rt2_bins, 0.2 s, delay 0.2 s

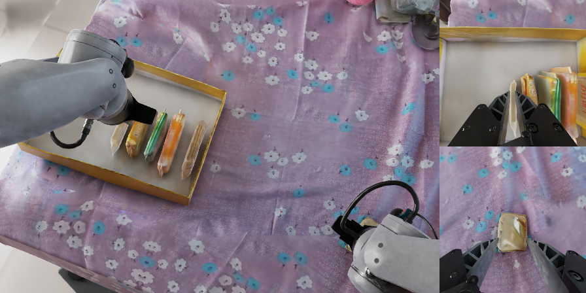R 268 -297 19, 26 -21 -94, -63 -77 0, 48. L 494 121 53, 24 -3 -97, -33 -94 -5, 8. Camera 101 -4 859, 39 -5 -92, -3 -100 4

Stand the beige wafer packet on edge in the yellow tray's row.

0 128 128 128 128 128 128 123 128 128 128 129 129 129 185
